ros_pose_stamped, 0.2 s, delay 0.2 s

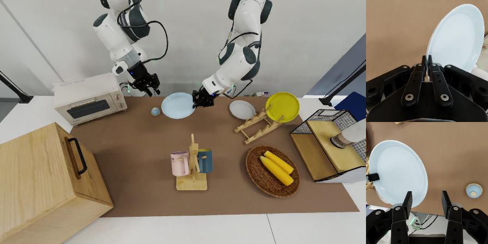R 458 -154 287, 13 46 -88, -24 -85 -48, 49. L 497 55 236, -10 -47 -88, -12 -87 48, 6. Camera 1011 -44 797, -59 5 -81, 3 100 4
right_pose: {position: {x: 0.4577, y: -0.1541, z: 0.2875}, orientation: {x: -0.960, y: 0.134, z: -0.033, w: 0.243}}
right_gripper: {position: 0.0495}
left_pose: {position: {x: 0.4972, y: 0.0554, z: 0.2363}, orientation: {x: 0.967, y: -0.073, z: -0.032, w: 0.243}}
left_gripper: {position: 0.0063}

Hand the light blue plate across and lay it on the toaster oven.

right_pose: {position: {x: 0.4552, y: -0.1528, z: 0.2887}, orientation: {x: -0.957, y: 0.143, z: -0.038, w: 0.249}}
right_gripper: {position: 0.0496}
left_pose: {position: {x: 0.5033, y: 0.0537, z: 0.2421}, orientation: {x: 0.966, y: -0.058, z: -0.019, w: 0.252}}
left_gripper: {position: 0.0000}
